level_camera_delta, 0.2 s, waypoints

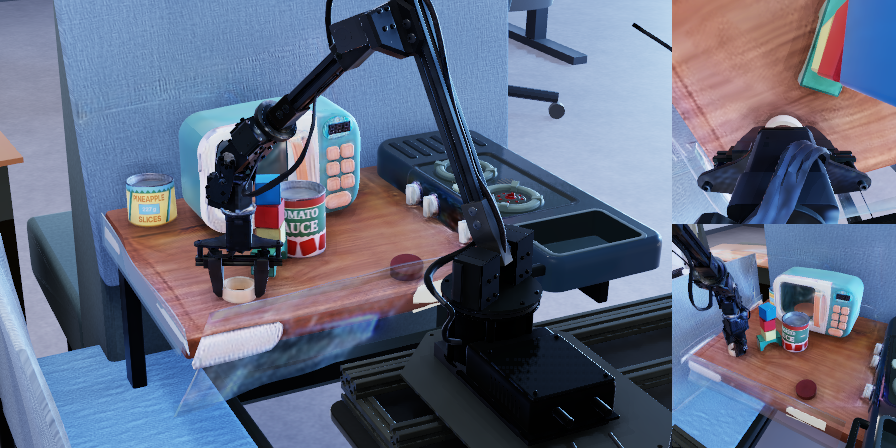R -114 621 1236, -2 100 1, 100 2 4, 41. Camera 638, 0 40 91, 100 0 0

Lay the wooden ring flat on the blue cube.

R501472500500499500489
